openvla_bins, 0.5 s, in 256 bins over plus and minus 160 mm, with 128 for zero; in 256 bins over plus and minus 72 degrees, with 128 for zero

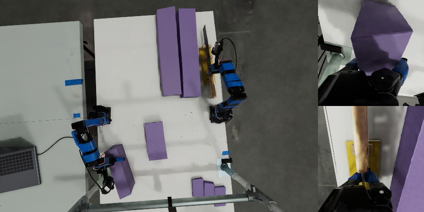R 285 -191 694, -1 1 100, -99 10 -1, 2. L -235 297 621, 13 45 88, 94 -34 4, 61. Camera 717, 0 -7 -100

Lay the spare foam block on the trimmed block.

128 128 128 128 128 128 0 127 123 116 131 128 129 88
